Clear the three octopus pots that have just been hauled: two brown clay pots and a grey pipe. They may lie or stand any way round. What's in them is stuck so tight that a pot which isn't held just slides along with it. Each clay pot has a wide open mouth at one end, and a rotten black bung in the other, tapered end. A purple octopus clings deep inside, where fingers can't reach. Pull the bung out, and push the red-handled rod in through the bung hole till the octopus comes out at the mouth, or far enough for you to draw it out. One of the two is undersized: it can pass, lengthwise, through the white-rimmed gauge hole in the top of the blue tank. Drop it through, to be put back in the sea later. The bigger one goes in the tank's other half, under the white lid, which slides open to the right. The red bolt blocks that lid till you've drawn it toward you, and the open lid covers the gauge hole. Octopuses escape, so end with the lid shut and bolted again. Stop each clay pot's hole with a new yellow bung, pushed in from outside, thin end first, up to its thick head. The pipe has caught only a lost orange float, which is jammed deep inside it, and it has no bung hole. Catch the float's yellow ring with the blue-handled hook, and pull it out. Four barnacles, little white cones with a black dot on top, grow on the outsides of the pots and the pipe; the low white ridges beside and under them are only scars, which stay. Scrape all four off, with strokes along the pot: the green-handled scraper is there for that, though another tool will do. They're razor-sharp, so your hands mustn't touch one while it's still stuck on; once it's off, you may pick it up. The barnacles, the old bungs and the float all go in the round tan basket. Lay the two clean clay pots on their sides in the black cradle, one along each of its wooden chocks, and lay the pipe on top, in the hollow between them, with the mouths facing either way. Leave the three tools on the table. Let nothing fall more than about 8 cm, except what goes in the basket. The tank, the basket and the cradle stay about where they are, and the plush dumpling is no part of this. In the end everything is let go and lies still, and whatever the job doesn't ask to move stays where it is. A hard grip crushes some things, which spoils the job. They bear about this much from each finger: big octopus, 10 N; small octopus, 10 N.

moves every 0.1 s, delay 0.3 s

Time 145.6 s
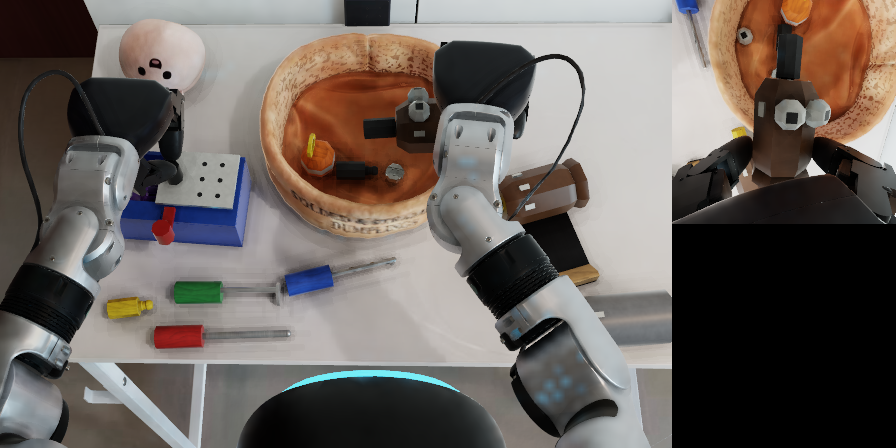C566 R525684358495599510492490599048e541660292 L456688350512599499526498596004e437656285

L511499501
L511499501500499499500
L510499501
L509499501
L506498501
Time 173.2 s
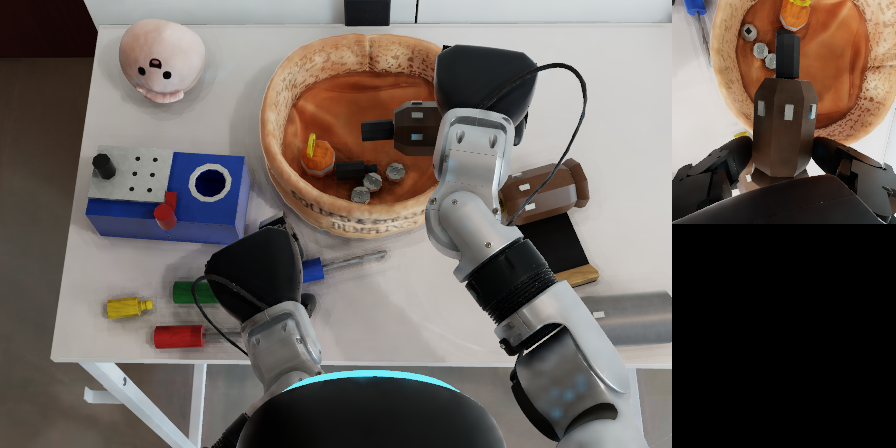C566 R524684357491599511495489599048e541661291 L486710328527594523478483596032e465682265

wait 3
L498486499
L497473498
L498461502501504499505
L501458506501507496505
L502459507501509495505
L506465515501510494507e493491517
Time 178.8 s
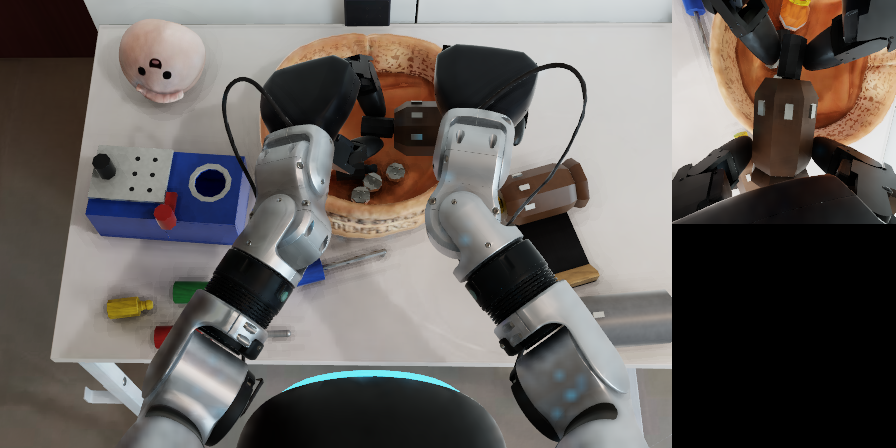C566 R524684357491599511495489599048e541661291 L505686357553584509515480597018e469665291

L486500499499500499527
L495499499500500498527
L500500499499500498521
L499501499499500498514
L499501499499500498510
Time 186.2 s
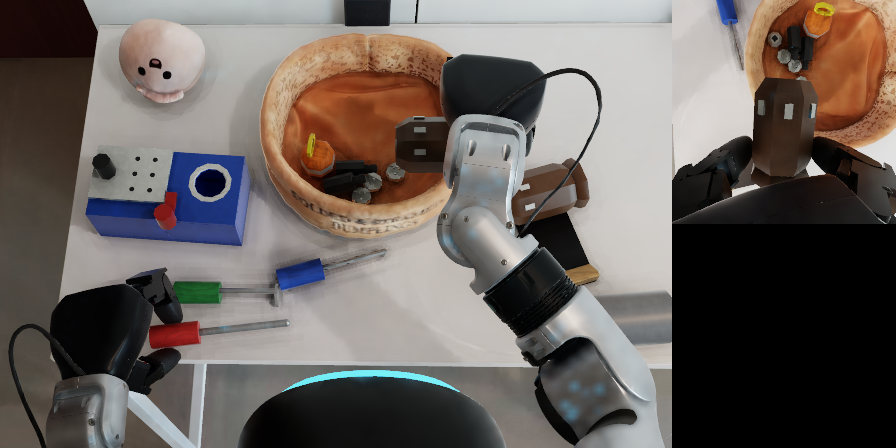C566 R524680349487599502492497600048e546662290 L456702313537591521506476597024e438672242

R495519478494497503490 L525483519504498504490
R496515483496498503490 L520488515502499503490
R497513488497498502490 L517490512502499503490
R497512491 L514491510502499503490
R497510494499499502490 L512493508
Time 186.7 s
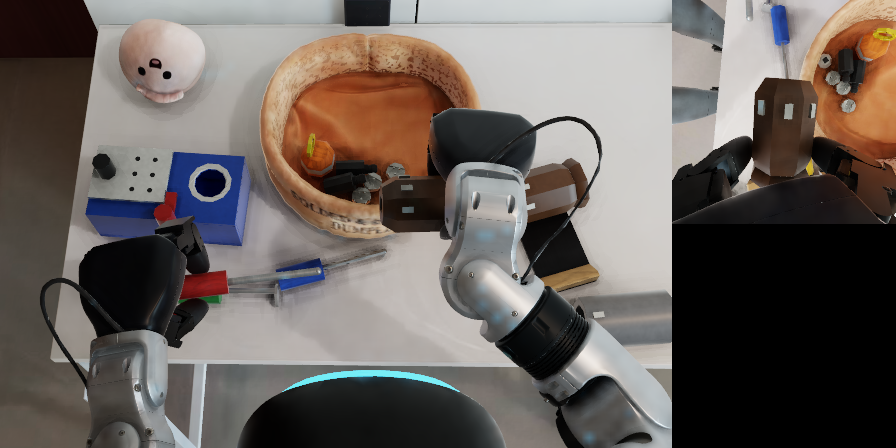C566 R521684337481598490487507599048e550666285 L465692321531591528505469595024e441675250

R497509494 L510494507
R497507495 L509495506501500501490
R497506496499499502490 L509495506
R497506496 L509495505501500501490
R497507496 L508495506
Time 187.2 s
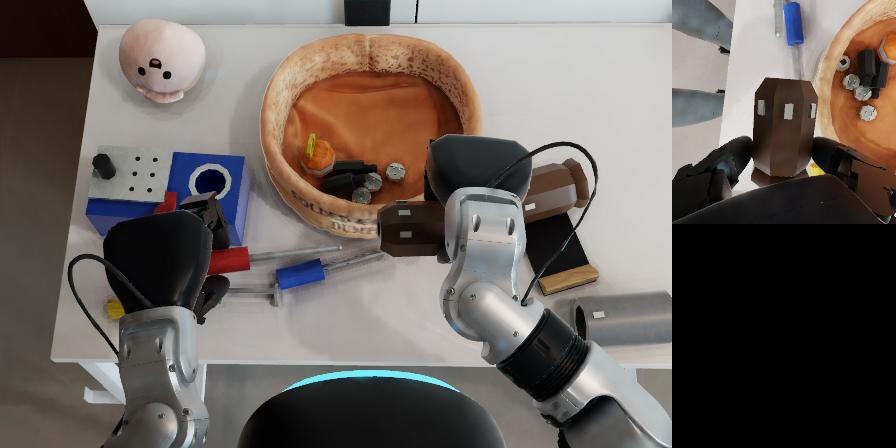C566 R520689333480597488486510599048e550669282 L469688325527591531505467594024e444677257

R498506496 L508495505502500501490
R498503497 L506497503
R498502498 L505498502
R498501499 L504498501
R498501499 L504498501
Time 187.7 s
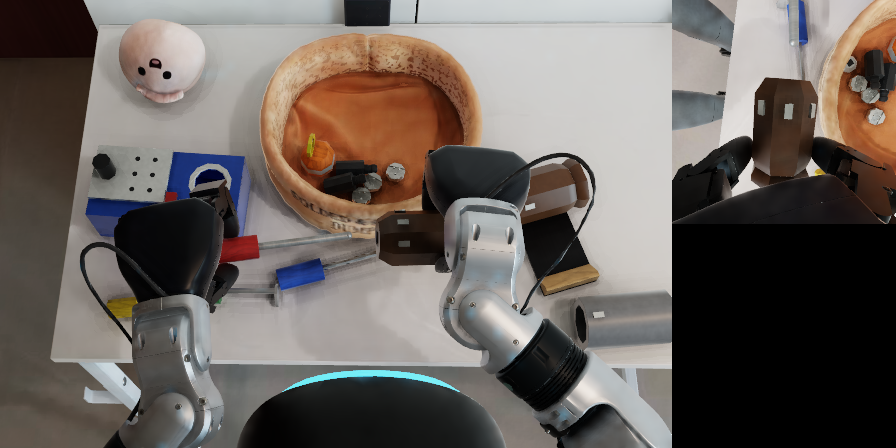C566 R520691332479597487485510598048e550670281 L471687327526591532504466594024e445677260

R498501498 L504497501
R499501498 L504497501
L503498501
L502499501
hold
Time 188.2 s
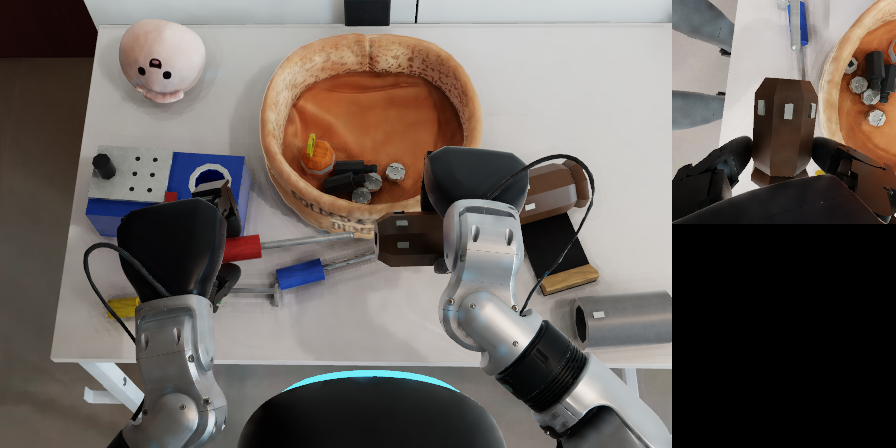C566 R520691332478597487485510598048e550670280 L472687327525591532504466594024e446678260

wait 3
L502500501499502502490
L503501501499503504490
L504502501498504506490
L503503500498504507490
L502502500499503505490
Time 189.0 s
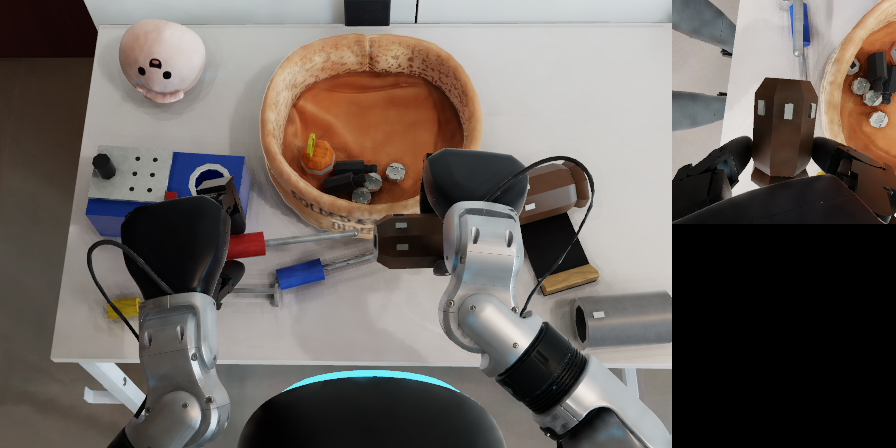C566 R519692332478597487485510598048e550670280 L473686328526591532506465593024e446678261

L500502499499501503490
L504502500
L509503501
L511503501
L510503501
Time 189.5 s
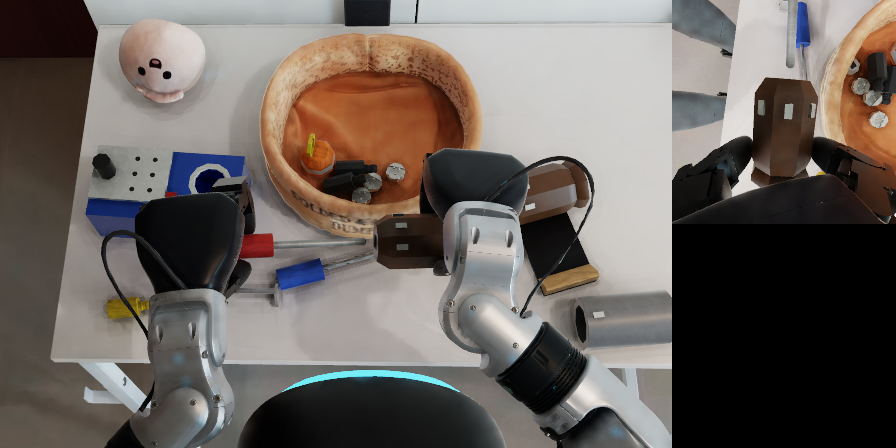C566 R519692332478597487485510598048e550670280 L475686328521593530512467593024e446677263

L508502501
L505502500
L504502500
L506502500
L507502501
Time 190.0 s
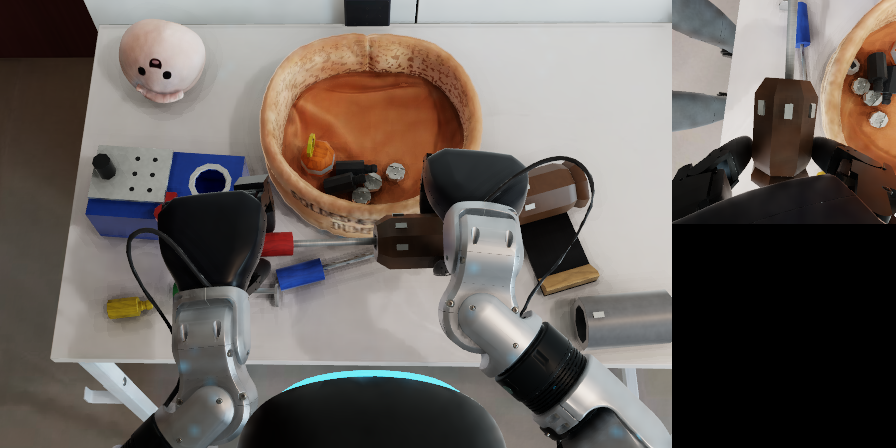C566 R519692332478597487485510598048e550670280 L479687328521593530512467593024e449678265

L507502500
L504502500
L502502499
hold
hold
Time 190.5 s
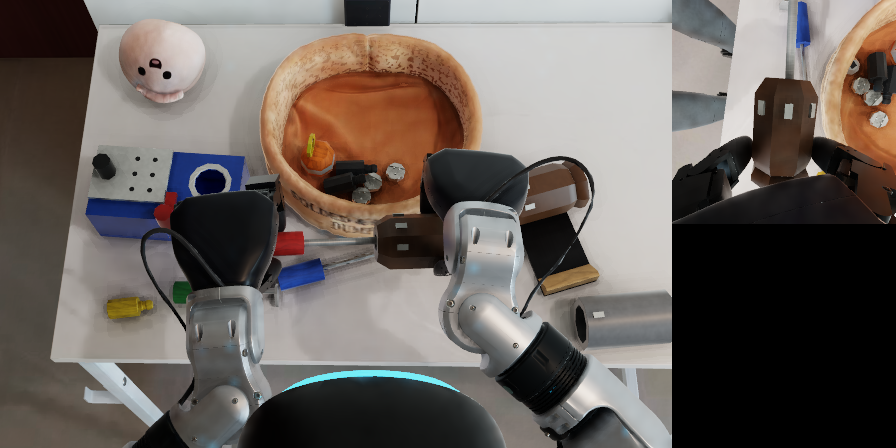C566 R519692332478597487485510598048e550670280 L482687329521593531512467593024e451679265

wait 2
R487502492497499502490 L490500491505500502490
R475505484495497504490 L480499482511500503490
R478505486497497503490 L482497484510501503490
R477506486498498504490 L483497485511502503490
R473509483497498504490 L481500483513502505490
R470511481496497505490 L477503480513501506490
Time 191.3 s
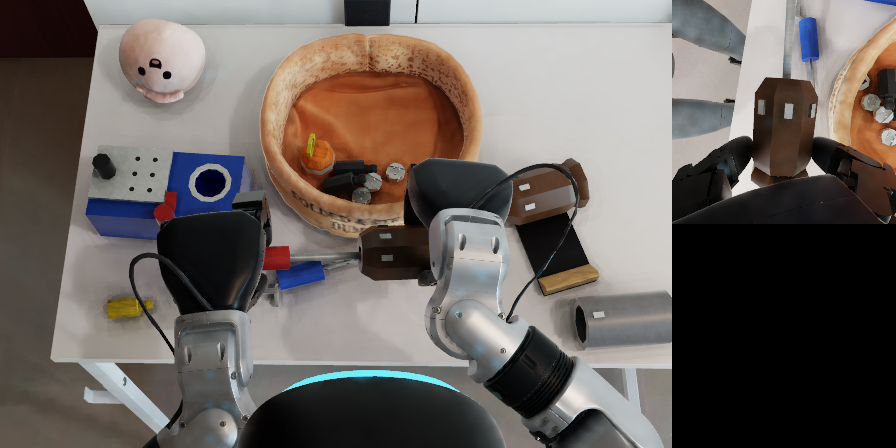C566 R515693329475595482483514598048e548671280 L477688325517592536512461591024e448679260

R473515482496497504490 L480505480513502505490
R472519482496497504490 L480508480513502505490
R479515486497498502490 L485507486509502503490
R486516491498498501490 L492512492505502502490
R491519494 L495516495503501501490
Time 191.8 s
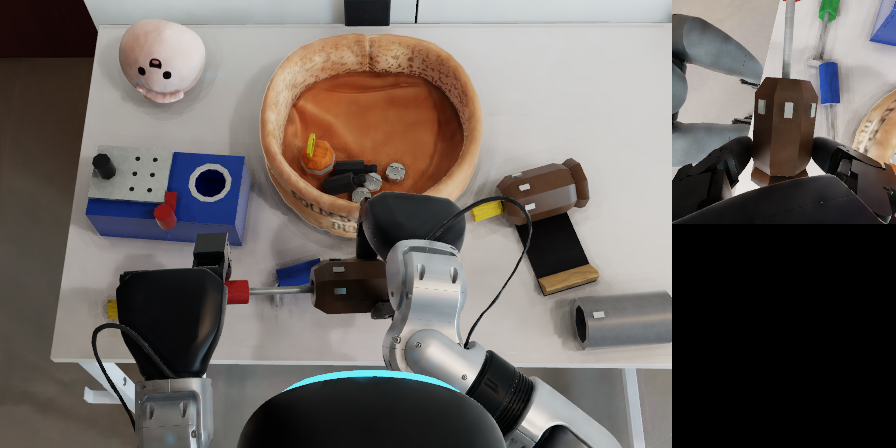C566 R503697322468592476479517596048e542674277 L468690317510584553518446583024e442676246

R492517494 L502517496
R495509496 L511511499
R497503498 L517507500
R496502497 L518506500
R496502497 L518506500
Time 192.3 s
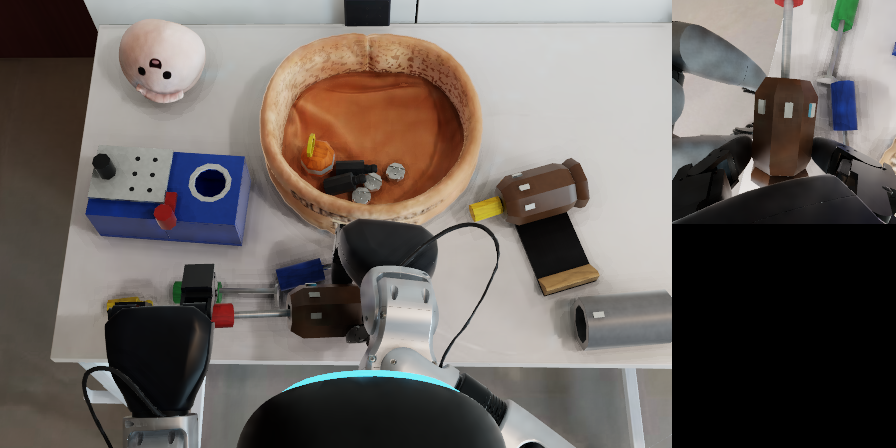C566 R499703319467591475478519596048e538676274 L466695314508580559521441578024e441674241

R496501497 L518507500
R497501497 L518507500
R498501497 L519506501
R498501498 L513504500
L506502499
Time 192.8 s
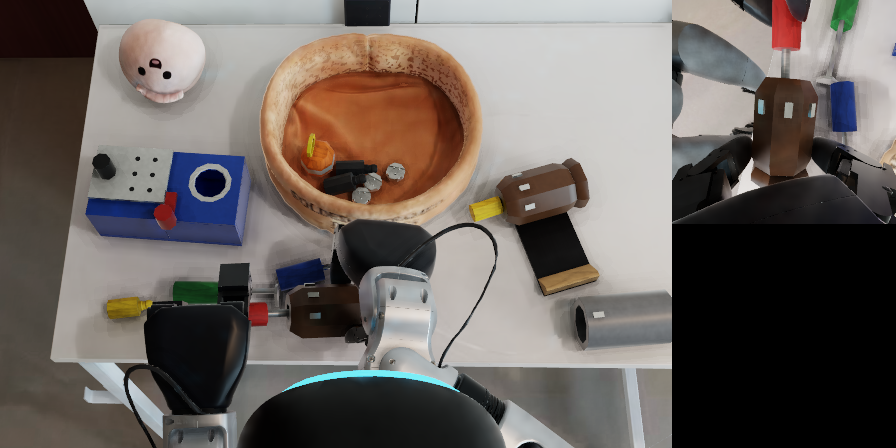C566 R498704319467591475477519596048e537676274 L473697315509580559520441578023e447678243

R495498498 L496498497
R490496498 L490495497
R493484499 L490483497
R500475501 L494473497
R509470502 L495466498
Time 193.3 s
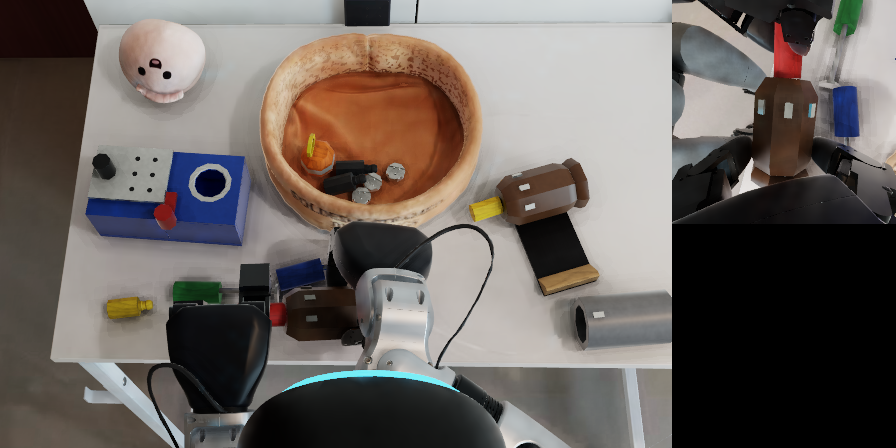C566 R497703318467591473476519595048e537676274 L476698315507581559521441578023e449679244

R515471503502502499490 L492465498500499499490e484492505
R526473504503503498490 L487465498498499497490e481490507
R534472505504503497490 L485465498496499495490
R540477506505503497490 L487472498494499494490
R540481508506503498490 L489479500493499493490
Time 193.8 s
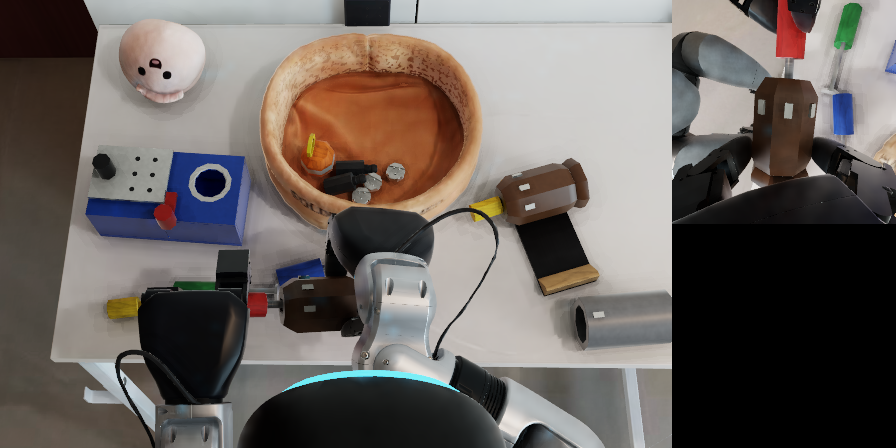C566 R499694318469591473476520595048e539673279 L473687315509582557522442579023e443676245

R528487507505503499490 L492489500494499495490
R527489507504503500490 L493492500494499495490
R532489507504503499490 L493494500493499495490
R538492513503503499490 L488506499489500493490
R534494517503502501490 L483521498486501491490
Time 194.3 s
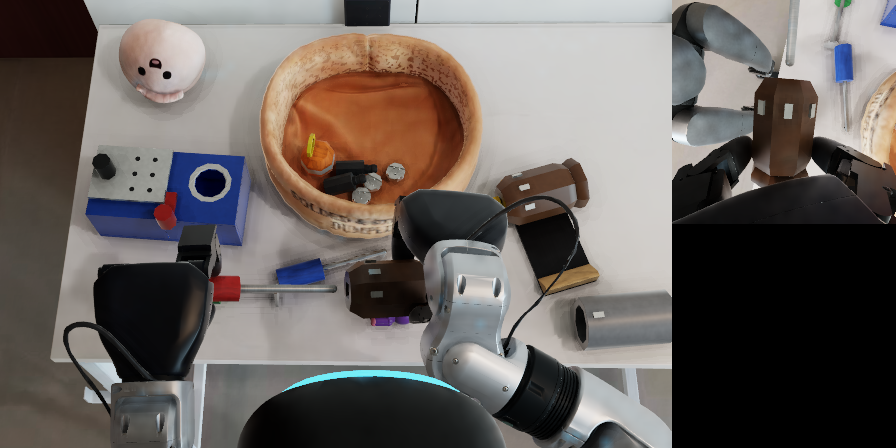C566 R513688319474594477479517596048e552670279 L468677315514585551518447583023e437672248

R535496522502501502490 L480532497483501490490
R539497524502502501490 L479535497483502489490
R534497521502502501490 L482528498487501491490
R532497520502503501490 L484523498489501492490
R531497519502503501490 L486518499491501493490
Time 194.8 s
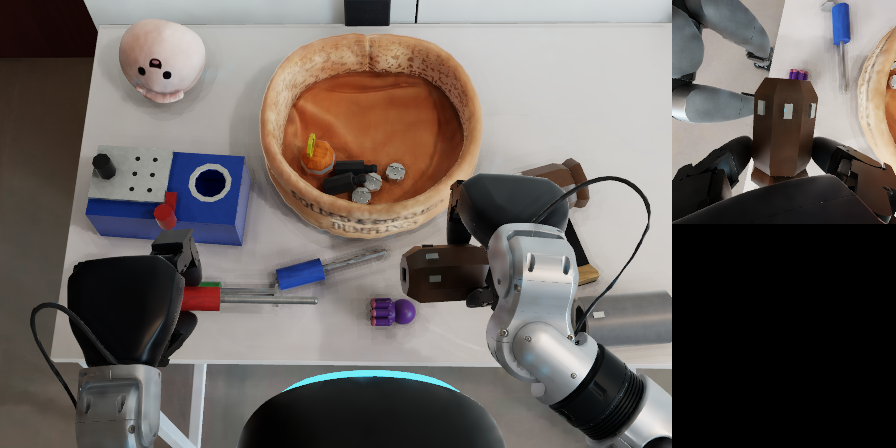C566 R527687323475594478480517596048e560668276 L463684314524591534514462591023e433669247

R531496518502503501490 L486517499492501494490
R527496515502502501490 L488513499493500495490
R519495511503502501490 L491508499496499497490
R517495510503503501490 L494503499
R516495510502503501490 L495500500
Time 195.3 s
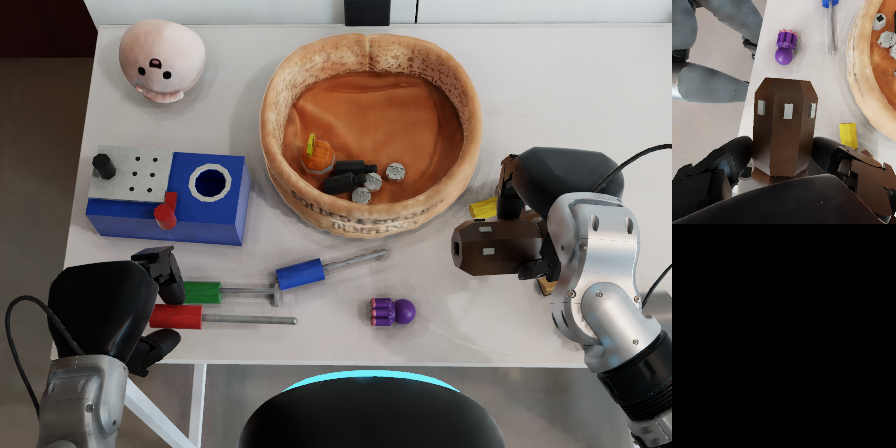C566 R538688329474594478479517596048e564666274 L458693314534592519514475596023e431666245

R517495510502503500490 L496499500
R516494510502503500490 L496499500
R515493510503503500490 L496499500
R515493510503503500490 L497499500
R515492510503503500490 L498499500
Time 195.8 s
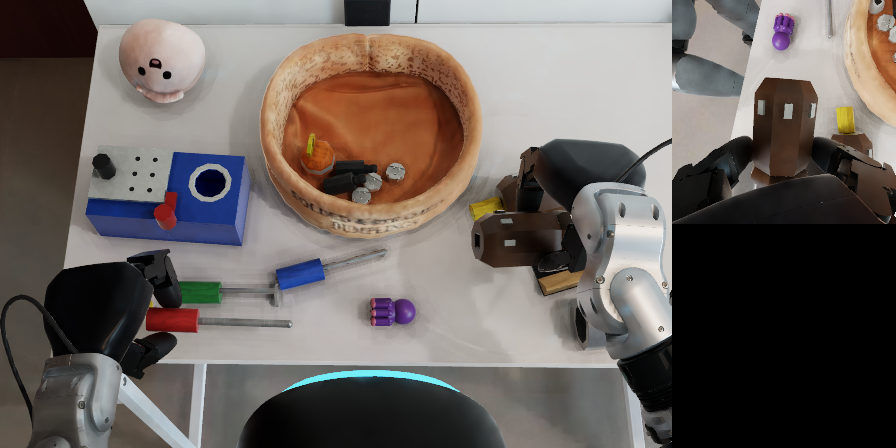C566 R543689331473594477479517596048e566665274 L457695314535592517514477596023e431666245

R514492509503503500490
R511491507503503500490
R509491506504503500490
R508491506504503500490
R507491506504503501490
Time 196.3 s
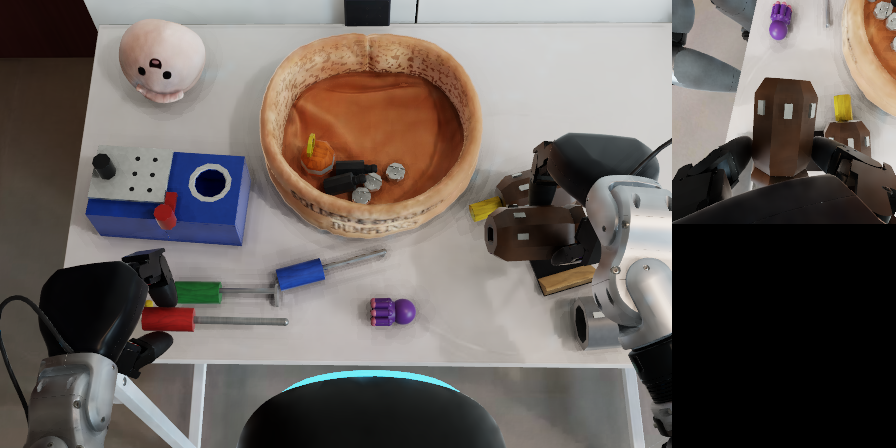C566 R546689333474594477479518596048e566664275 L456695314535592517513477597023e431665244

R507492505503503500490
R505494504502502501490
R503496503
R502497502
hold
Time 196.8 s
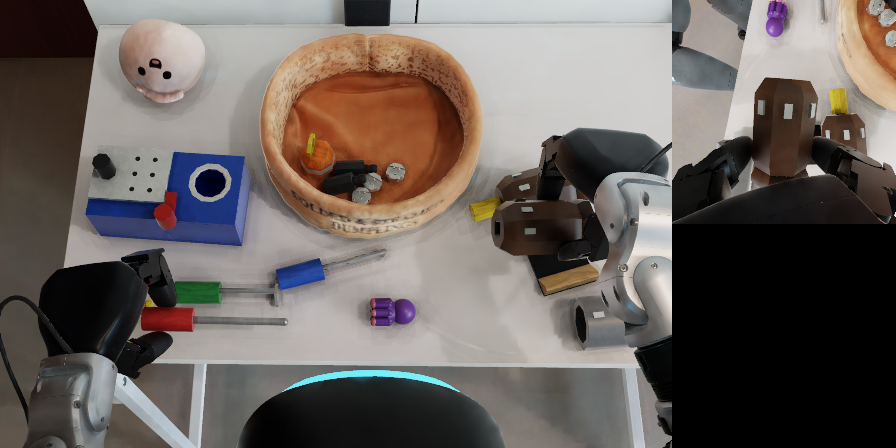C566 R547688334473594479480516597048e567664274 L456695314535592517513477597023e431665244

hold
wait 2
L499515500500500496490
L499529500500499492490
L501535500500499491490
L504532500499499492490
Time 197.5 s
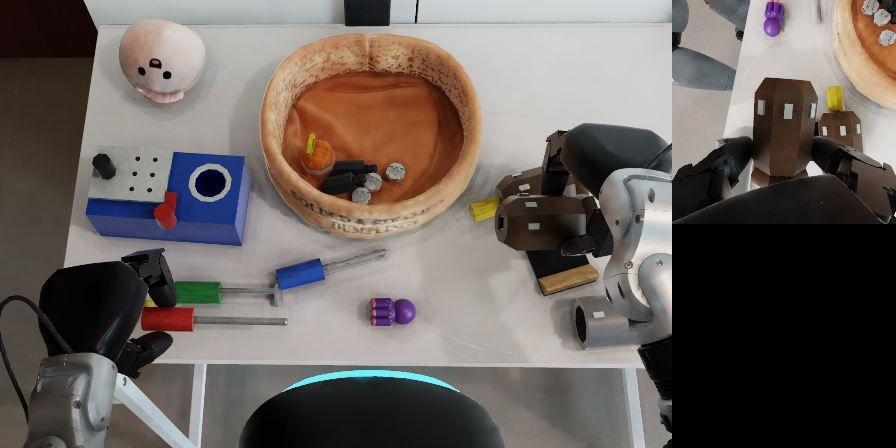C566 R548687334473594480481515597048e567663275 L456695314535592517513477597023e431666244

L505526501500500495490
L505523501
L505515500
L504507500
L503502500500501500518
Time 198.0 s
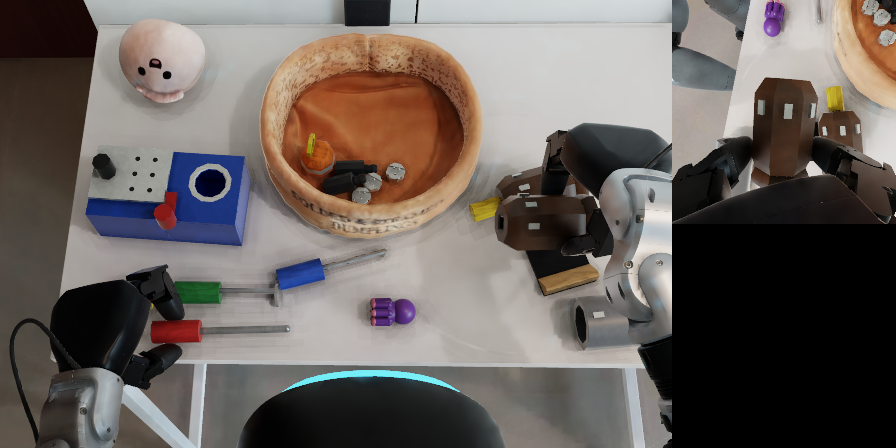C566 R548687334473594480481515597048e567663275 L456707314543588518508476597023e434669244

L503500501500501500518
L503500501500501500514
L503501501500501500510
L502501500500501500507
L501501500500500500506
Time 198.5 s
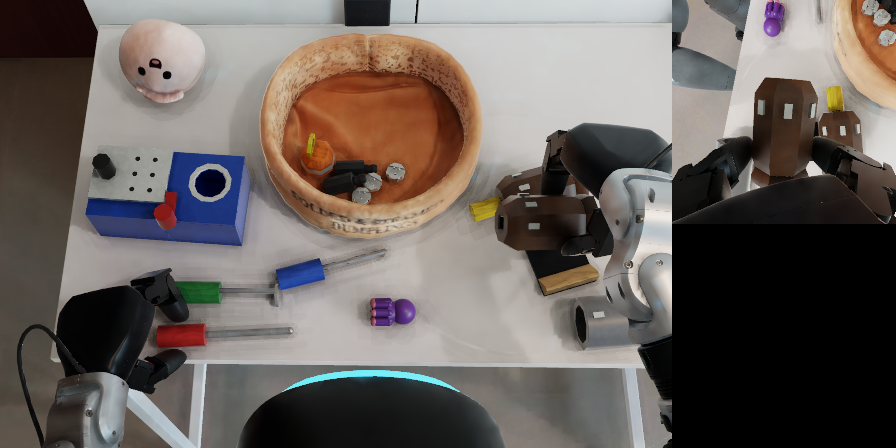C566 R548687334473594480481515597048e567663275 L456710314544588518508476597029e435670245

L501501499500500500505
L501501499500500500505
hold
hold
hold
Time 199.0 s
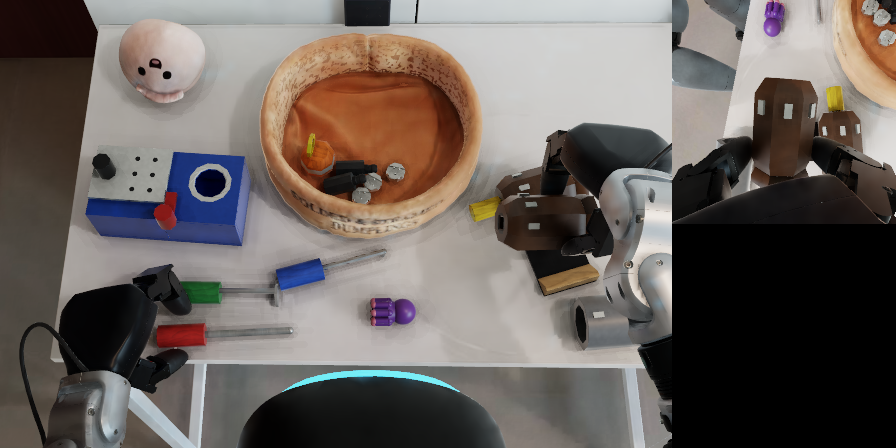C566 R548687334473594480481515597048e567663275 L457709314544588518509476597033e435670245

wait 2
L499491498
L497481498
L490473501497499499505
L483471506495497498505
L475480509493496497506
L472489512493496497506
L471495513494496497506
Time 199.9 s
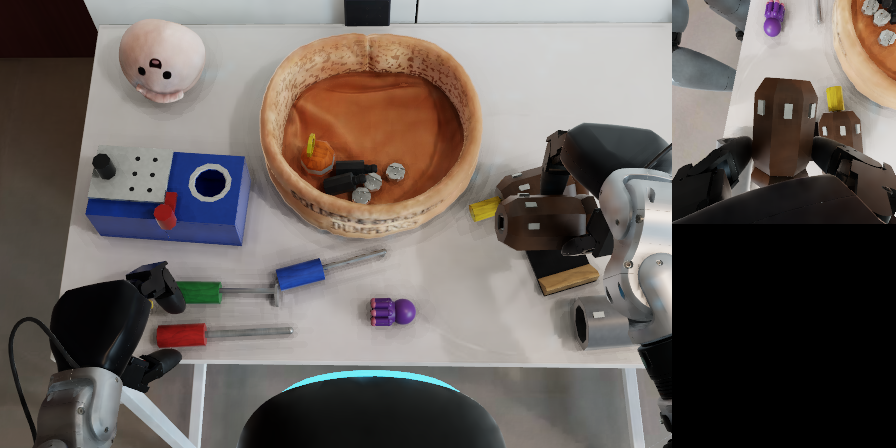C566 R548687334473594480481515597048e567663275 L455705314544589515509479597034e433668245

L475497511495496497505
L479496509497497498505
L482495508498498499505
L485495507498498499505
L487495506
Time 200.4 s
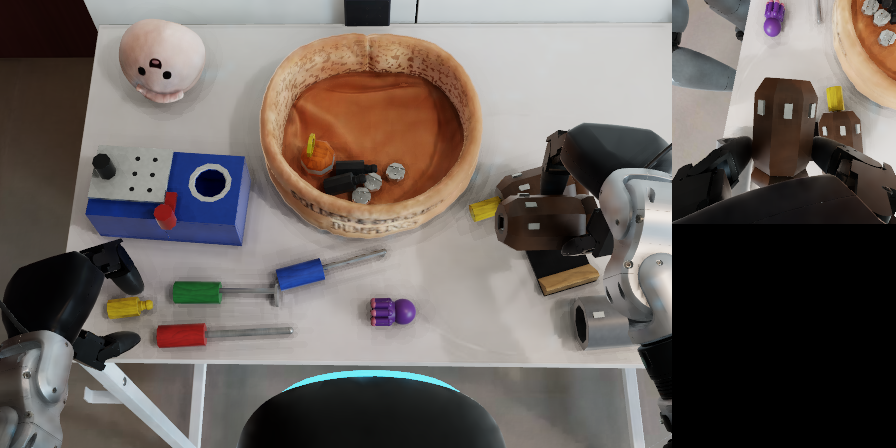C566 R548687334473594480481515597048e567663275 L446702317547588507504490599035e430665249

L488495506499498499500
L487494506
L487494507500498499500
L489494506
L492493505
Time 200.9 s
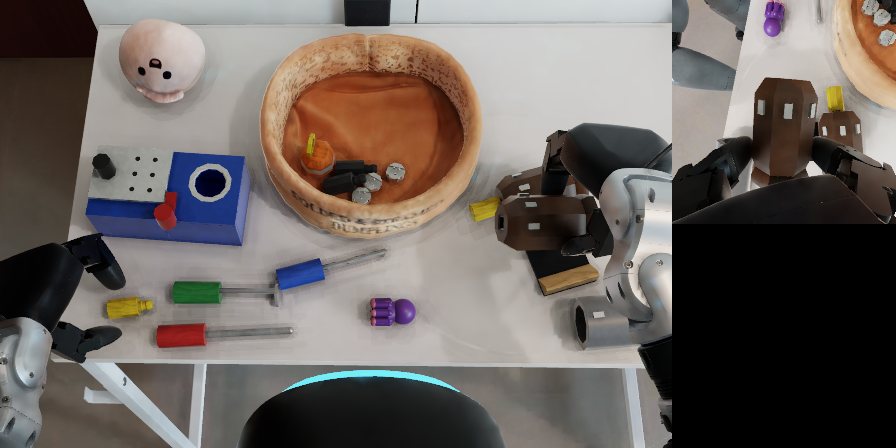C566 R548687334473594480481515597048e567663275 L441703319547588504502494600036e429664251

L495493504
L496493504
L496493504
L496493504
L497494504
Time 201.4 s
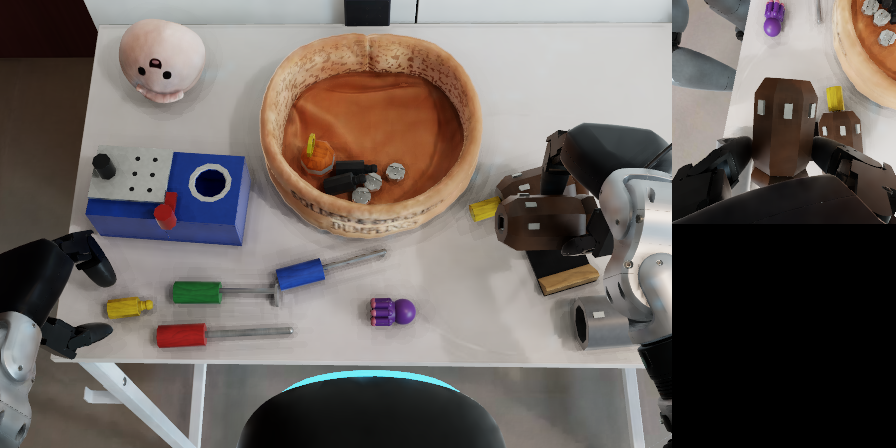C566 R548687334473594480481515597048e567663275 L439703320548588503501496600036e428664252

L498496502
L499498501
hold
hold
hold
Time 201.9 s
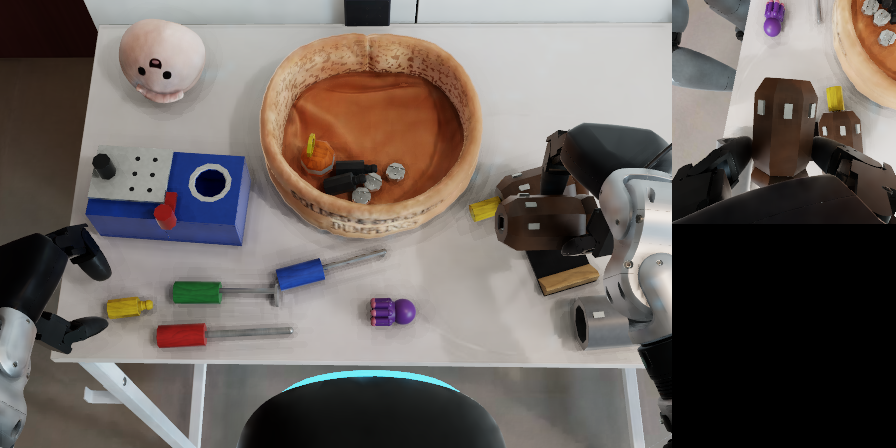C566 R548687334473594480481515597048e567663275 L438701321548587505501494600036e428663253

L503511501
L506522502500501500500
L508529501
L507530499
L505520499
L503510499
L502504499499501501463
